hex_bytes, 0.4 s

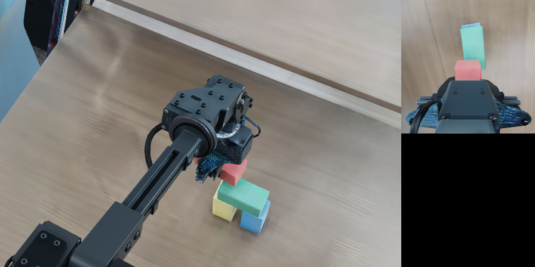R 23 724 342, 0 100 0, -54 0 -84, 29. Camera 851, 0 89 46, 100 0 0

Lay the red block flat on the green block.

9418267E67F97EF73EFFF
